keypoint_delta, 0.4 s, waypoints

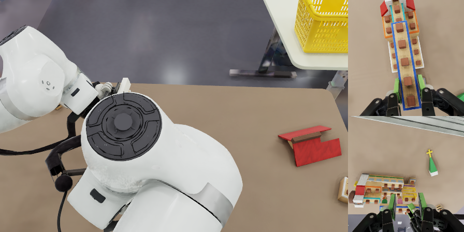R -88 534 250, -12 95 28, -98 -8 -18, 43. L -141 631 448, 49 87 -2, -5 0 -100, 31. Camera 778, 0 78 62, 100 0 0

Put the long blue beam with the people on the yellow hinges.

R500500500504500501495500499 L501513500501500533498499470
